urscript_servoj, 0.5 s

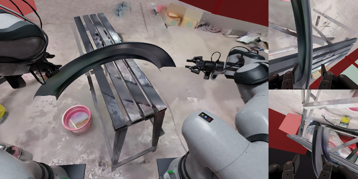R joints 122 -85 -143 -53 37 98 35, 689 -502 858, 42 89 -17, -88 35 -33, 49. L joints -30 -34 24 -153 -148 190 31, 438 269 1103, 75 -18 -64, 63 50 59, 50. Camera -63 -35 1514, 62 -7 -78, -7 -100 3
servoj([2.1290, -1.4828, -2.4914, -0.9232, 0.6394, 1.7151, 0.6109]) # right
rq_move(115) # right
servoj([-0.5198, -0.5928, 0.4244, -2.6736, -2.5794, 3.3116, 0.5447]) # left
rq_move(113) # left

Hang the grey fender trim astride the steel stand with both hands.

servoj([2.1451, -1.5116, -2.5109, -0.8558, 0.6255, 1.6582, 0.6406]) # right
servoj([-0.5228, -0.6200, 0.4165, -2.6929, -2.5628, 3.3278, 0.5318]) # left
rq_move(115) # left
